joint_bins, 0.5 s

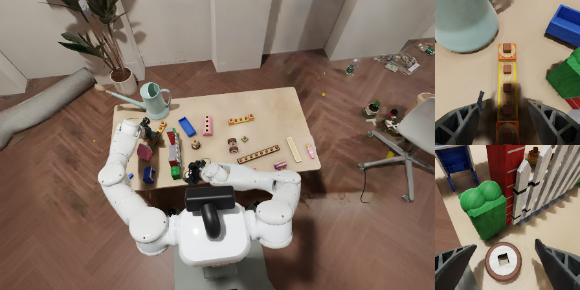R joints -45 -61 6 -104 59 36 -18, 360 123 54, 35 62 -70, 87 -49 0, 71. L joints 20 -49 -2 -41 -59 32 -32, 616 331 62, 44 -25 -86, -48 -88 0, 51. Camera -138 -21 1304, 46 -1 -89, -6 -100 -2

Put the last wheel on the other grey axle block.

126 127 125 133 124 123 130 222 128 128 128 128 128 128 128 160
